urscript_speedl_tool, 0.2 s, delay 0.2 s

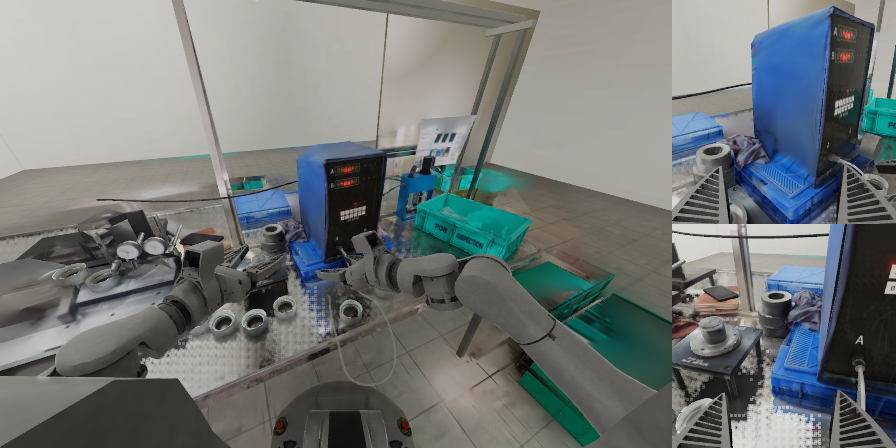R -6 447 525, -56 48 67, 76 0 64, 94. L -185 360 471, 30 21 93, 95 -1 -30, 101. Base. Camera 612, 0 50 87, 100 0 0

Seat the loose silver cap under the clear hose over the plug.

speedl(in_tool([-0.020, 0.124, -0.040, 0.00, 0.00, 0.00]), a=5) # right
rq_move(53) # right
speedl(in_tool([-0.076, 0.125, 0.040, -0.32, -0.18, 0.06]), a=5) # left
rq_move(38) # left
set_base([0.000, 0.000, 0.00])
